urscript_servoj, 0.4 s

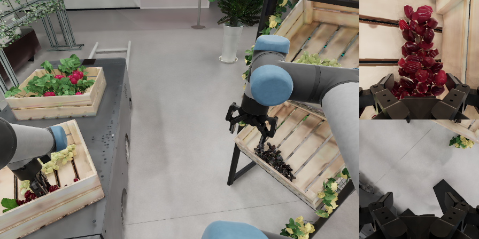R joints -205 -116 115 -89 -89 18, 337 -250 289, 0 2 -100, -68 -73 -2, 85. L joints -165 -78 118 -113 -103 79, 380 430 53, -22 -30 -93, -84 -42 34, 85. Camera -129 31 738, 79 -11 -61, -14 -99 0
servoj([-3.5717, -2.0200, 2.0099, -1.5565, -1.5515, 0.3218]) # right
rq_move(0) # right
servoj([-2.8814, -1.3554, 2.0575, -1.9674, -1.8013, 1.3775]) # left
rq_move(0) # left

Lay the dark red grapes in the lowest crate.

servoj([-2.8844, -1.3494, 2.0696, -1.9832, -1.8029, 1.3746]) # left
